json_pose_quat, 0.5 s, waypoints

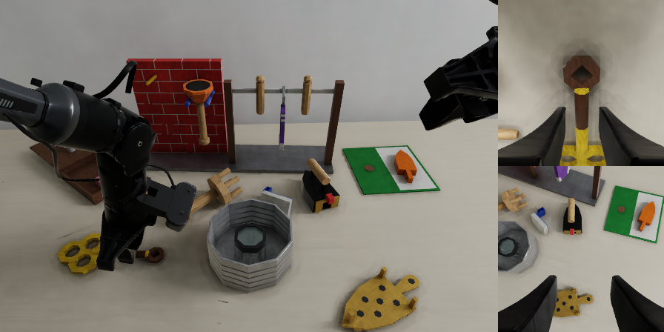R 316 -230 273, 51 19 -84, 31 -95 -3, 45. L 343 174 24, 1 18 -98, -100 8 0, 28. Camera 5 -20 452, 78 1 -62, 0 -100 -2
{"right": {"position": [0.316, -0.230, 0.273], "rotation": [0.060, -0.948, -0.146, -0.278], "gripper": 0.045}, "left": {"position": [0.343, 0.174, 0.024], "rotation": [0.066, -0.676, 0.731, 0.062], "gripper": 0.028}}

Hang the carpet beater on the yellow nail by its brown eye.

{"right": {"rotation": [0.060, -0.947, -0.146, -0.279], "gripper": 0.046}, "left": {"position": [0.344, 0.178, 0.017], "rotation": [0.067, -0.683, 0.725, 0.060], "gripper": 0.029}}
